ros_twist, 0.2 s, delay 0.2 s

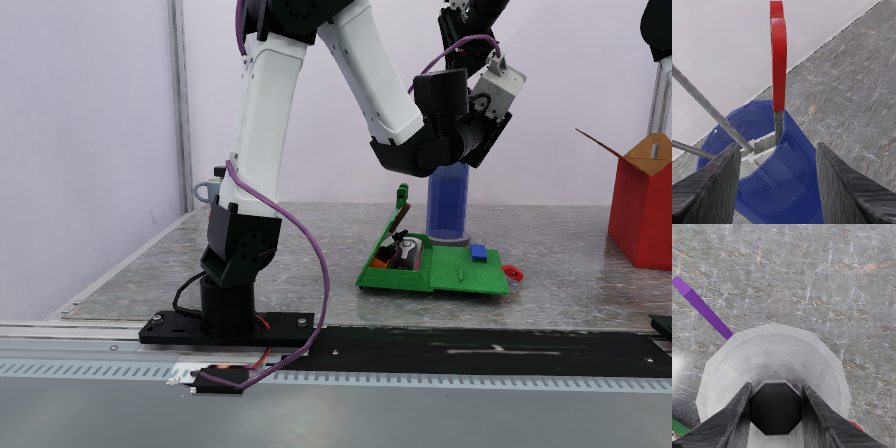R 426 -22 314, 73 28 -62, 36 -93 1, 22. L 343 -43 212, 87 -47 13, -36 -79 -49, 35. Camera -551 157 300, 96 4 -26, 4 -100 0

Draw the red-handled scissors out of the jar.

right_twist: {linear: {x: 0.000, y: 0.000, z: 0.000}, angular: {x: 0.00, y: 0.00, z: 0.00}}
right_gripper: {position: 0.000}
left_twist: {linear: {x: 0.002, y: -0.002, z: -0.002}, angular: {x: 0.00, y: 0.00, z: 0.00}}
left_gripper: {position: 0.034}
